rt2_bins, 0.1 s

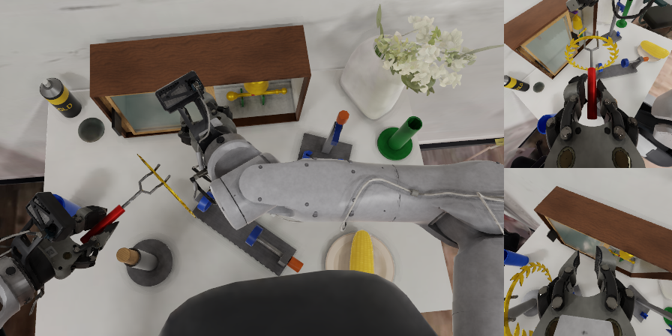R 519 89 275, 79 37 -49, 45 -89 5, 28. L 324 246 265, 56 -68 -47, -77 -64 0, 16. Camera 188 12 975, 28 -3 -96, -9 -100 0

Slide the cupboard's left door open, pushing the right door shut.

0 128 137 122 129 127 129 196 126 136 127 128 128 131 255
